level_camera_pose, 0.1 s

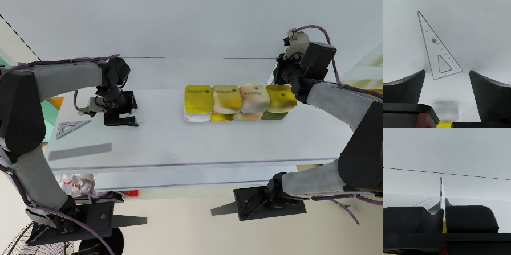R 342 473 497, -3 42 91, 99 -14 10, 2. L -197 605 365, 1 100 1, -18 -1 98, 82. Camera 618, 5 88 47, 100 -5 0
R586618374497542591599486510002 L451651341501600501482499598082

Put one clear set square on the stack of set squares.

R586619374496543590599487510000 L451652341501600499482501598071
